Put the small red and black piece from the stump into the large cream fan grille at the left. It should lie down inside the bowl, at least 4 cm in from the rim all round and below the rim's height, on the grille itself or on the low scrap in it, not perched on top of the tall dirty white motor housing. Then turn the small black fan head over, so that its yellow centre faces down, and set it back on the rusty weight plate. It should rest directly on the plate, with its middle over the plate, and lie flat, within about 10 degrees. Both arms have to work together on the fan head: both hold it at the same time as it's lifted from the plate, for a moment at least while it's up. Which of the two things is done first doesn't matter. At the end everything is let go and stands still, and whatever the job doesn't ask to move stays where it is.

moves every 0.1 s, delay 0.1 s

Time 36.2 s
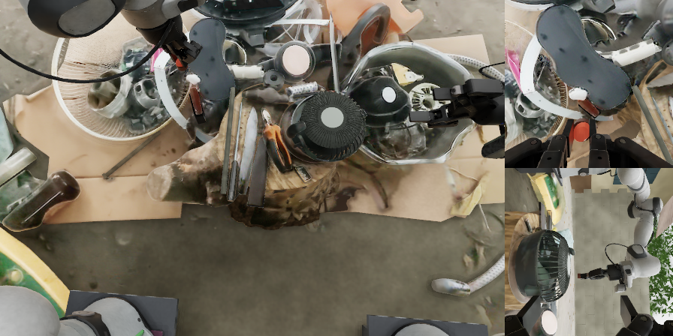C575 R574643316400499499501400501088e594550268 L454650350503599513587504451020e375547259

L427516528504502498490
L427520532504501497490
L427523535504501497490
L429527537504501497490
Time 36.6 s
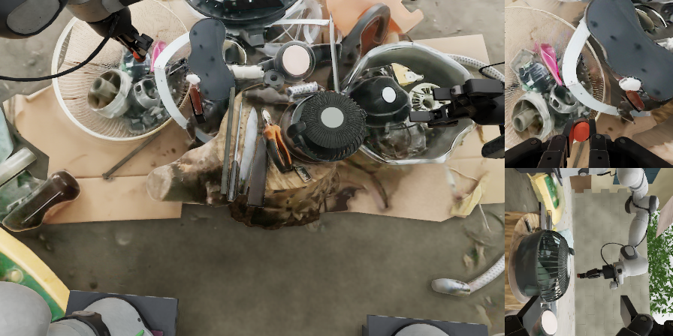C575 R574643316400499499501400501088e594550268 L429654358502599515587506450020e367551253

L430530538504501497490
L432534539505501498490
L433538541505501498490
L436543542505501498490
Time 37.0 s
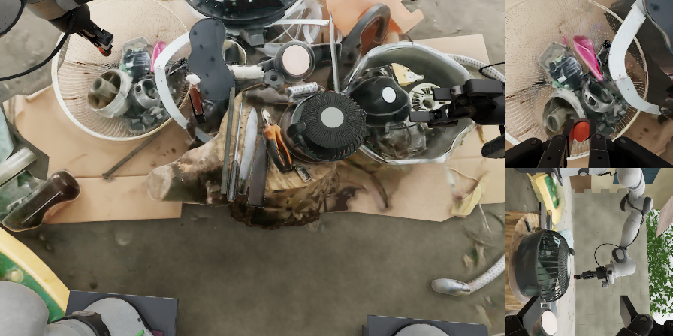C575 R574643316400499499501400501088e594550268 L406663368501598517586507450020e362559252

L438548544505501498490
L444556546505501498490
L448561547505501498490
L456569548505501499490
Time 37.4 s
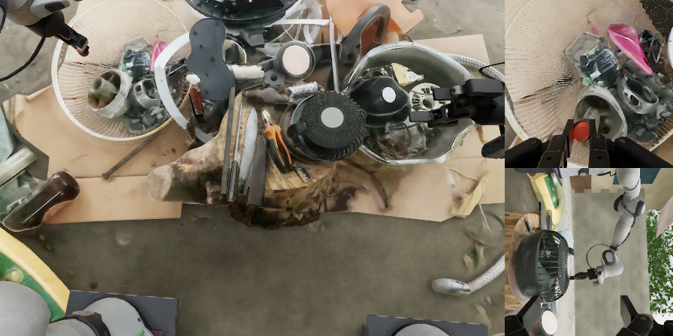C575 R574643316400499499501400501088e594550268 L386677377502598519586508450020e360571256

L460573549505501499490
L467579548505501500490e523573537
L472582548505501500490
L480578544505500500490
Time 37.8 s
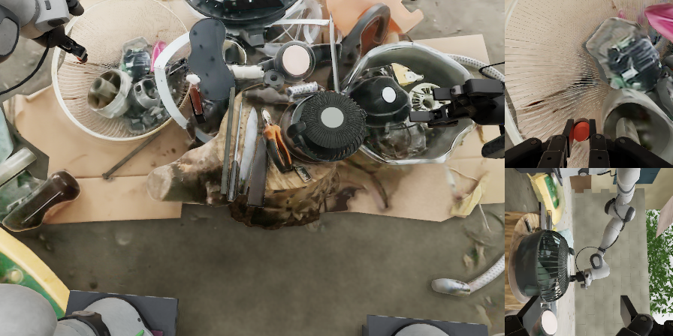C575 R574643316400499499501400501088e594550268 L375699386503598520586507449020e363589263

L485572541505500500490
L489557536505500501490
L490543532505499502490e544538529
L490526528505499502490e537523525
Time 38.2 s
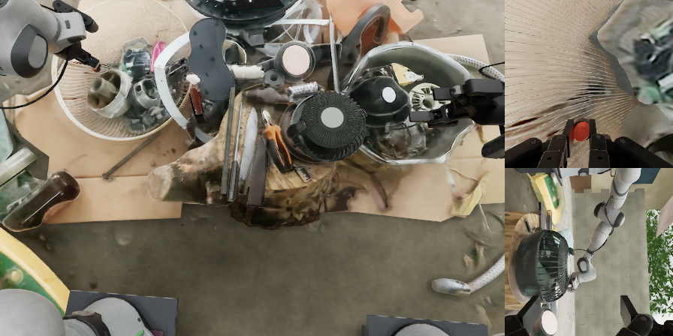C575 R574643316400499499501400501088e594550268 L374720392505598520586506449020e371605270

L491513525504499502490
L490500523504499503490
L500500500500500500490
L500500500
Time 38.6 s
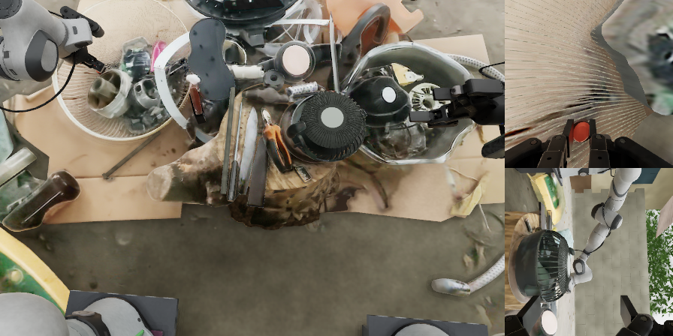C575 R574643316400499499501400501088e594550268 L373724394505598520586506449020e376609273

L502500498
L502500498
L502500498500500500523
L502500498500500500523
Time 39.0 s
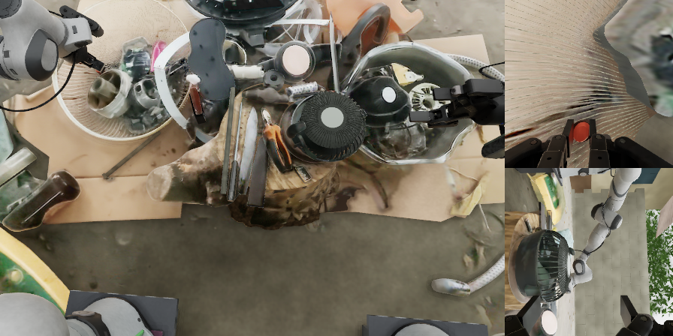C575 R574643316400499499501400501088e594550268 L373724394505598520586506449020e376609273

L502500498500500500523
L500498500501500500514
L498495502501500500505
L497494503
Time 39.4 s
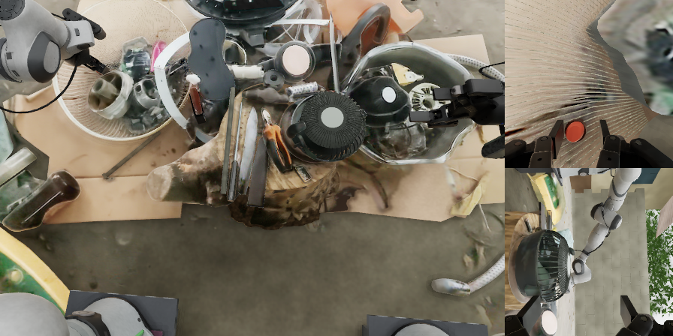C575 R574643316400499499501400501088e594550268 L374725392505598519585505448042e376610273

L498493504
L499494503
L500496502
L500497501
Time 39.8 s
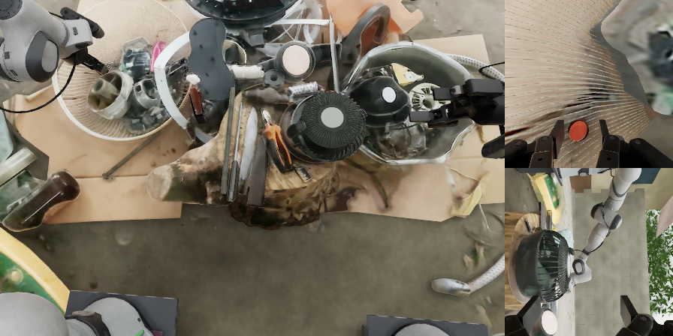C575 R574643316400499499501400501088e594550268 L374724393506598520586505449042e376610272

L500498501
L499498501
L499493500
L499487499
L499474497
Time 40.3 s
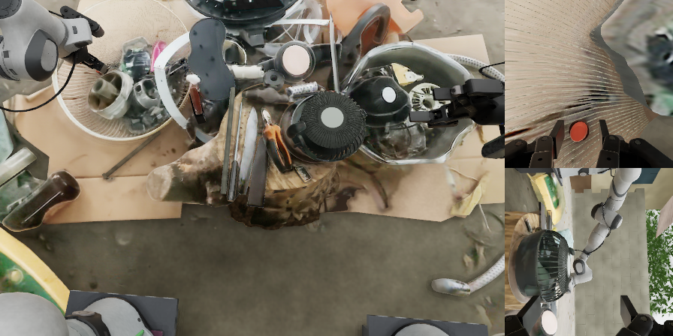C575 R574643316400499499501400501088e594550268 L374723393506598520585506448042e375608272

L498462495e484461495
L498445492499499500540e479446491
L498432489499499500540
L498426486498498501540
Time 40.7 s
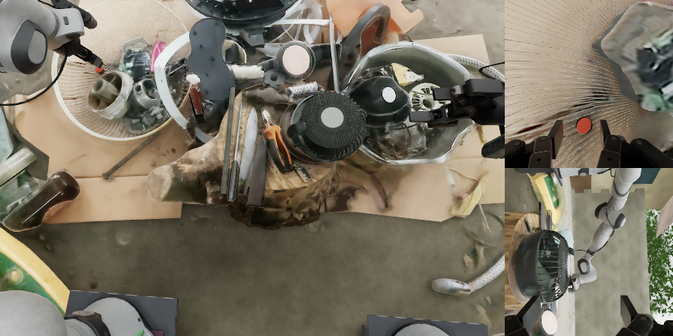C575 R574643316400499499501400501088e594550268 L373710394506597522585506448054e371599270

L498425481497498501535
L500433479497498500526
L503441479496499499517
L504457482496499499508
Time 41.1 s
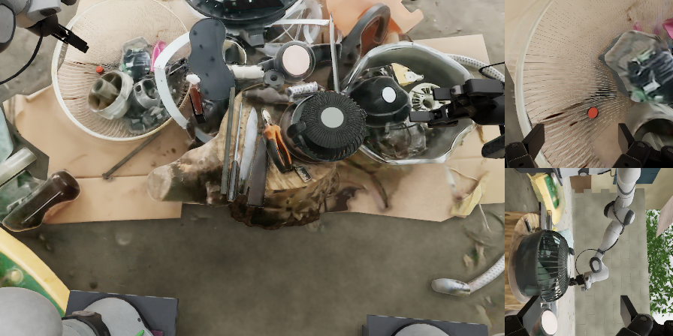C575 R574643316400499499501400501088e594550268 L371688393504597523585509448089e365584266

L505471485496499499500
L506485489497498498500
L506494492497498498500
L505498495497498497500
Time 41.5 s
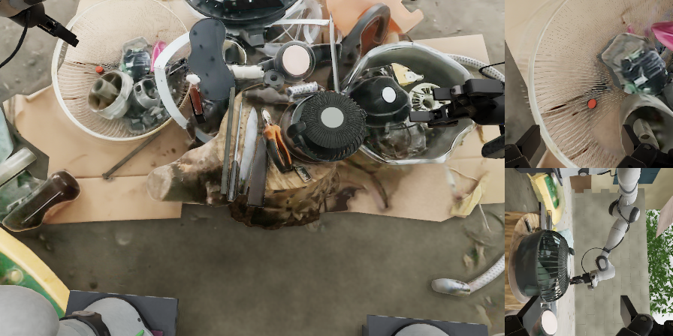C575 R574643316400499499501400501088e594550268 L371681390503598522585509448088e364577263

L504499496498498498500
L503498498498498498500
L503498498498498498500
L502498499
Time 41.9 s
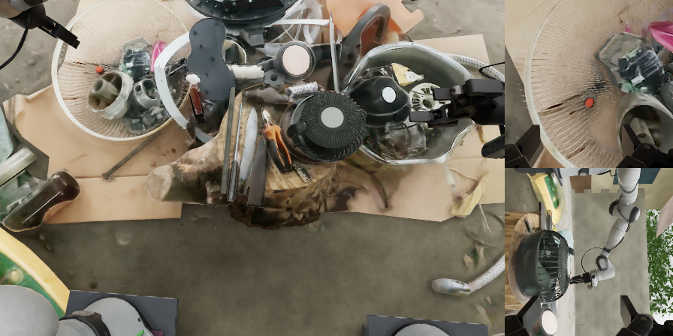C575 R574643316400499499501400501088e594550268 L372681389505598521585507448088e363577263

L501498500
L500498501
L500499502
hold
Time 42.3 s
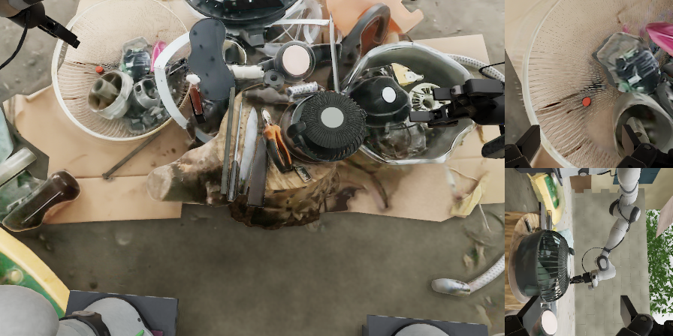C575 R574643316400499499501400501088e594550268 L372681388505598520586506449088e364576263

hold
hold
hold
hold
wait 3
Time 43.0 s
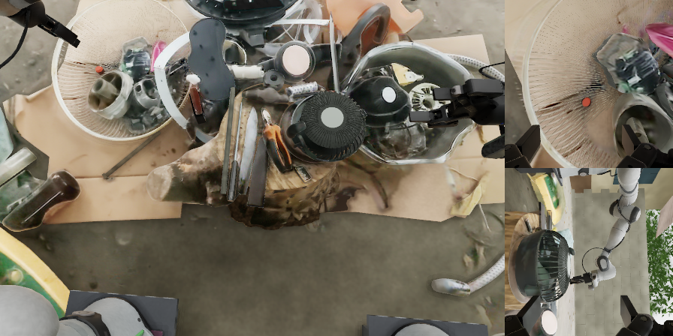C575 R574643316400499499501400501088e594550268 L373680389505598520586506449088e364576263

hold
hold
hold
hold
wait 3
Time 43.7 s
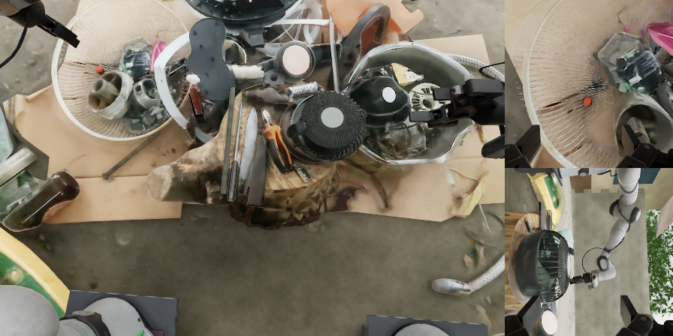C575 R574643316400499499501400501088e594550268 L372681389505598520586506449088e364576263

hold
hold
hold
hold
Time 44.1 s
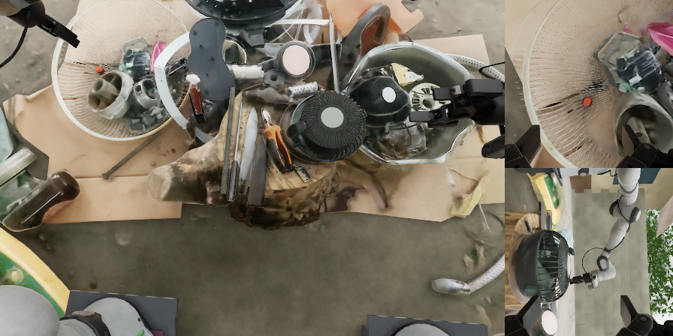C575 R574643316400499499501400501088e594550268 L372681389505598520586506449088e364576263

hold
hold
hold
hold
